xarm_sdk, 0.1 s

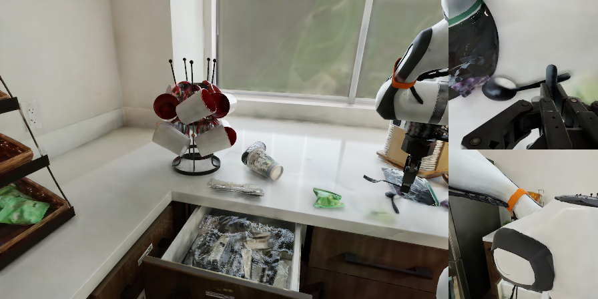R 273 -509 71, 2 -2 -100, -24 97 -3, 11. Camera 83 363 467, 70 -61 -37, -65 -76 1
arm.set_servo_cartesian([273.5, -508.8, 71.5, -178.5, 0.7, -166.3])
arm.set_gripper_position(104)

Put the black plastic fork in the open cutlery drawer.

arm.set_servo_cartesian([300.0, -420.4, 102.3, -180.0, 0.1, -167.4])
arm.set_gripper_position(0)
